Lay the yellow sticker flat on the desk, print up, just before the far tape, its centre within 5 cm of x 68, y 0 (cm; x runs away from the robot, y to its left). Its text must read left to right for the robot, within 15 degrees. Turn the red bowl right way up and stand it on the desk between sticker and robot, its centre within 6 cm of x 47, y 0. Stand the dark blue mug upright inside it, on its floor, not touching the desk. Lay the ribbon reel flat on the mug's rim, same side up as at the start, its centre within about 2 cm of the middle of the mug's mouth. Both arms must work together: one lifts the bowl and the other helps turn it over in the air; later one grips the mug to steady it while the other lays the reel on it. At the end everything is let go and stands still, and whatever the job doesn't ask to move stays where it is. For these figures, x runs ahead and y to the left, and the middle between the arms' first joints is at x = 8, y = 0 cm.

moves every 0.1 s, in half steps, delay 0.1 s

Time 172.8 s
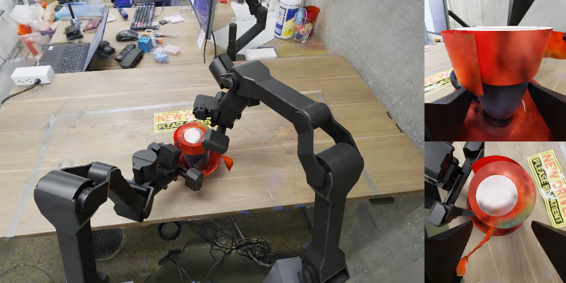C550 R496645376462592508520500598086 L482664376556519581582501443073

R564412487
R537446492
R511482495
hold
hold
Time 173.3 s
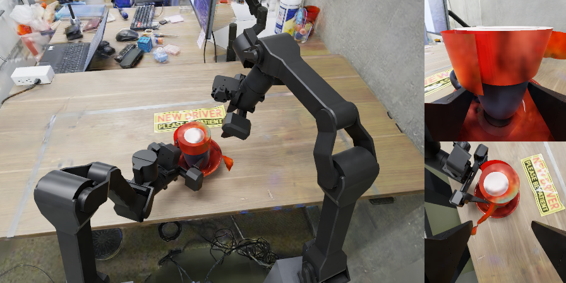C550 R506631374461592508519500598086 L482664376556519581582501443073

hold
hold
L500502498500500500514
L500500500500500500513
L502504498500500500513
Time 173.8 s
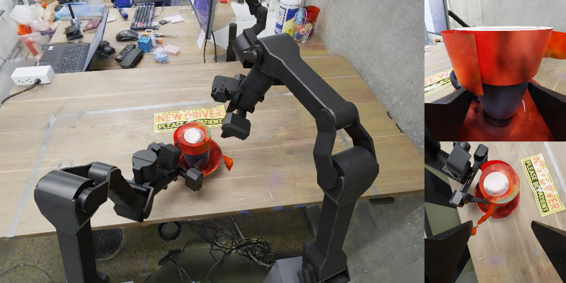C550 R505631374461592508519500598086 L482664376556519580582501443080

hold
L502494500
hold
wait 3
L493498491500498500500
L486498482
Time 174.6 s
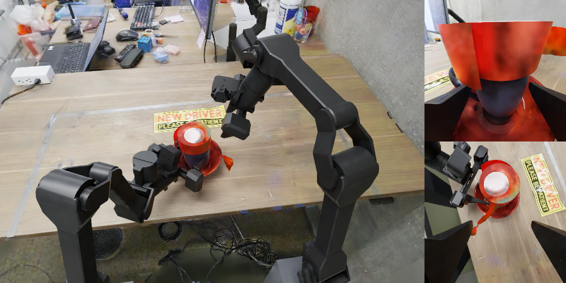C550 R505631374461592508519500598086 L482665375556519581582501443085

L483502476498498502500
L481500476498496502500
L483500476
L481500476498496502500
L488500484
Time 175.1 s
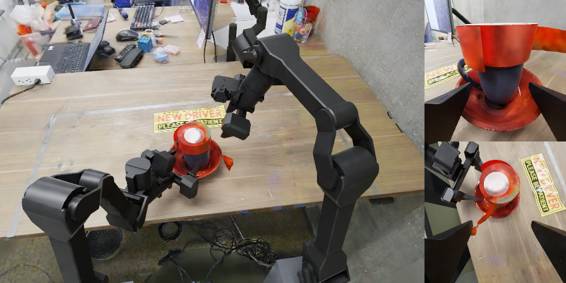C550 R505631374461592508519500598086 L478664370553521582584501445085

L480482467491494505500
L468466448483492508500
L461456437477488511500
L463452437476488513500
L478468461487492509500
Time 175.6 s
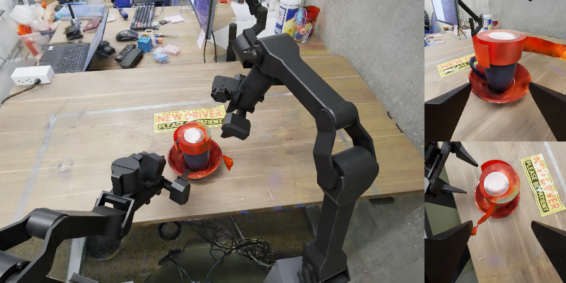C550 R505631374461592508519500598086 L471656359546533582587501451085

L493490487
hold
hold
hold
hold
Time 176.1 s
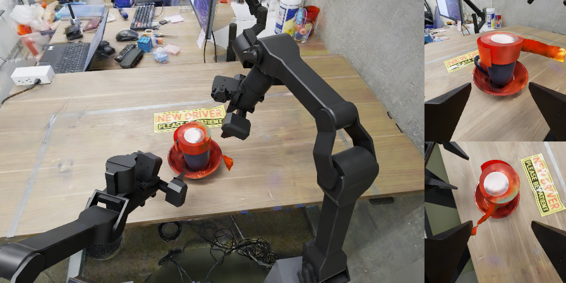C550 R506631374461592508519500598086 L469654356543537582588501453085

hold
hold
hold
hold
hold
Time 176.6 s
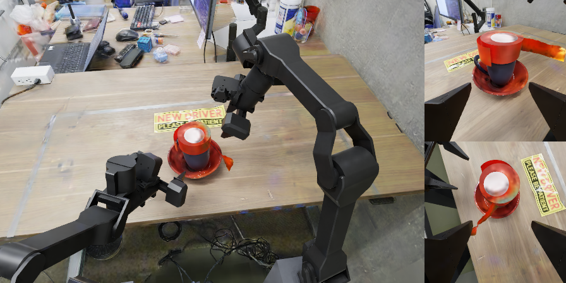C550 R506631374461592508519500598086 L469654355543538582588501453085

hold
hold
hold
hold
hold
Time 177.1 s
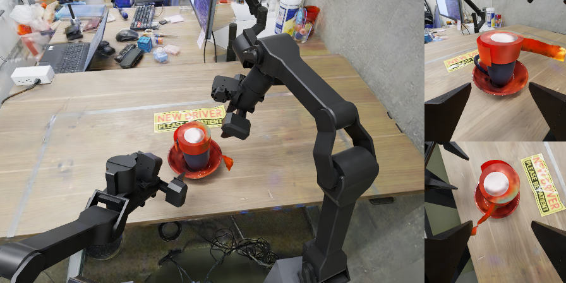C550 R506631374461592508519500598086 L469654355543538582588501453085

done
